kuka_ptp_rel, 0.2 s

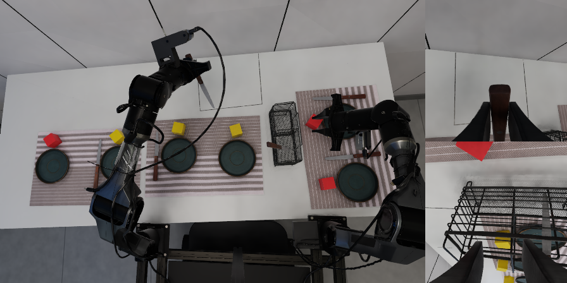R joints -12 97 -66 34 63 65, 340 -271 172, 18 47 -86, -98 10 -15, 33. L joints -22 111 -118 1 58 -28, 495 98 333, 62 -26 -74, -3 -95 31, 15. Camera 146 -9 979, 20 8 -98, -5 -99 -9

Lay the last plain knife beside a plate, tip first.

R: PTP_REL {A1 2.76, A2 -2.38, A3 2.57, A4 1.84, A5 -0.15, A6 1.80}
R: GRIP(33.6)
L: PTP_REL {A1 2.02, A2 -0.42, A3 1.33, A4 0.97, A5 0.03, A6 -3.06}
L: GRIP(10.1)
